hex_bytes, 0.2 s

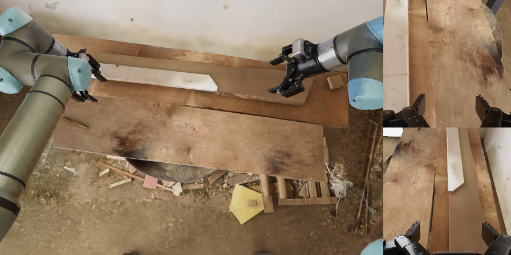R 236 784 368, -57 82 6, 11 1 99, 87. L -304 858 358, 41 89 -20, -26 -9 -96, 73. Camera 973, 0 97 26, 100 0 0

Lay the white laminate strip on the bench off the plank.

8008008008008008000009BE5D59858265B47492C2
